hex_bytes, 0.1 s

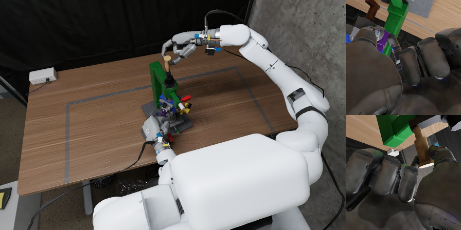R -22 611 646, -51 77 -39, 60 0 -80, 18, tips -59 -150 230, -57 -177 232, -30 -144 134, -9 -147 131, 10 -154 122. L -46 849 539, 34 60 72, -90 -1 43, 9, tips -56 159 219, -57 179 222, -30 153 127, -9 155 124, 10 161 115. Camera 993, 0 84 54, 100 0 0

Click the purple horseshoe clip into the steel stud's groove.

800800800800800800EA88008008008008008008008008008008008008008008007EF8017F8800800800FFF800800800800800800800800800800800800800800800
